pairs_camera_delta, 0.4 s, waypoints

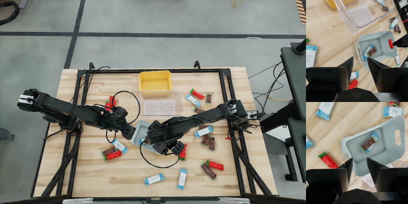R 51 192 922, -17 37 91, -74 -66 13, 34. L -130 128 930, 48 23 85, 76 37 -53, 34. Camera 1033, -1 -40 -91

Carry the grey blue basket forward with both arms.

R: position x=+29 y=+4 z=-3 rotation rx=+5.1 ry=-6.6 rz=-20.9 grip=-1 | L: position x=+28 y=+13 z=+13 rotation rx=-15.0 ry=-21.5 rz=-3.2 grip=-1
